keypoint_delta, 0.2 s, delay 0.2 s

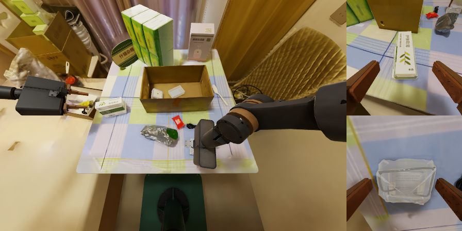R 101 445 47, -1 100 0, 12 0 99, 72. L -389 359 233, 78 58 22, 27 1 -96, 60. Base. Head 0 66. Camera 494, 0 91 41, 100 0 0

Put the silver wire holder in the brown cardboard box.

R499505501501501505501500496 L500498500500500505502500496 B500500498
